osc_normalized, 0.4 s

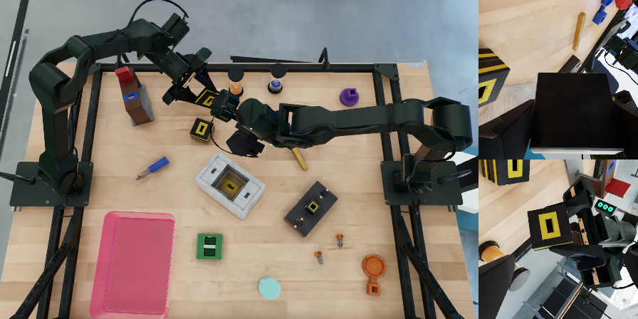R 150 23 186, 59 62 -52, 1 64 77, 80. L 217 82 118, -54 -74 -41, 30 -62 73, 54. Camera -226 -8 932, 31 0 -95, 0 -100 -1

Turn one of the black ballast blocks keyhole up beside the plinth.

[0.175, 0.101, -0.219, -0.215, -0.053, 0.092, -1.00, 0.000, 0.000, 0.000, 0.000, 0.000, 0.000, 0.68]
